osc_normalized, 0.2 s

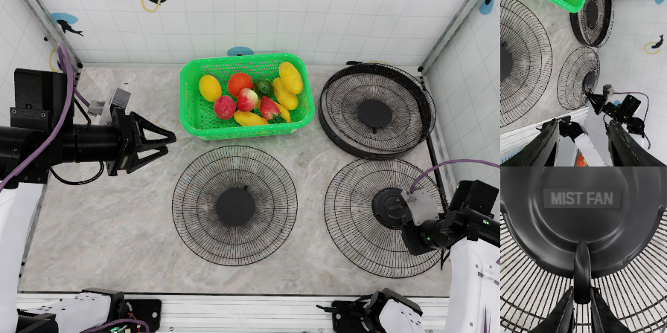R 180 -374 107, 25 3 -97, 29 -96 5, 11. L 272 145 357, 30 -78 -54, 22 -49 84, 35. Camera -1 -5 857, 42 0 -91, 1 -100 0

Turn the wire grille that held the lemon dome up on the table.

[-0.001, -0.005, -0.102, -0.007, -0.003, -0.002, 1.00, 0.000, 0.000, 0.000, 0.000, 0.000, 0.000, 0.21]
